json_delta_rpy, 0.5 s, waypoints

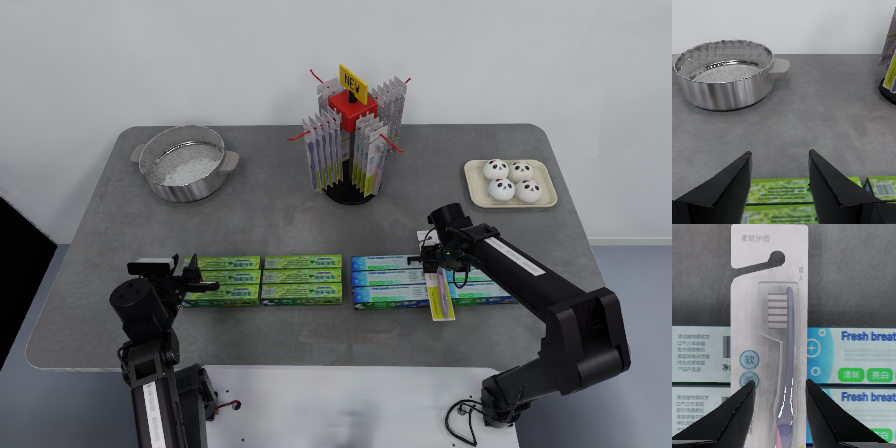R 306 -211 71, 33 2 -94, 6 -100 0, 30. L 236 329 208, 94 0 -35, 1 -100 0, 33. Camera -153 3 918, 56 3 -83, 2 -100 -2

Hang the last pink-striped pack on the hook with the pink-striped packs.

{"right": {"position": {"x": 2.2, "y": 0.2, "z": -5.6}, "rotation": {"roll": 0.0, "pitch": -0.1, "yaw": -0.1}, "grip": 0.00}, "left": {"position": {"x": 0.2, "y": 0.3, "z": 0.0}, "rotation": {"roll": -0.1, "pitch": 0.1, "yaw": 0.4}, "grip": 0.37}}
